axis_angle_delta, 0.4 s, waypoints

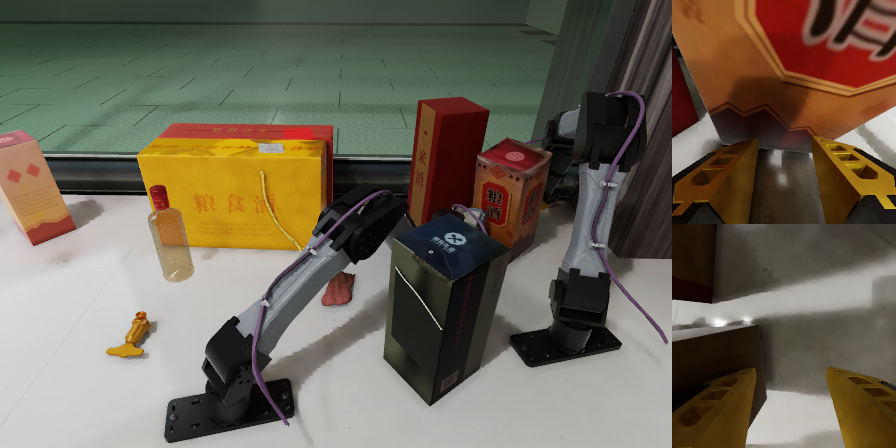R 362 -448 60, 13 24 -96, 35 -92 -18, 64. L 280 -304 34, 29 -93 -22, -87 -35 34, 50. Camera -433 238 619, 82 -19 -54, -22 -97 0

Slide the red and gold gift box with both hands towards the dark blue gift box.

right position: -0.5 0.8 -0.5; rotation: 0.65 0.76 0.07 2.3; gripper: 6.4
left position: 0.5 0.2 3.1; rotation: -0.94 -0.33 0.00 3.8; gripper: 5.0
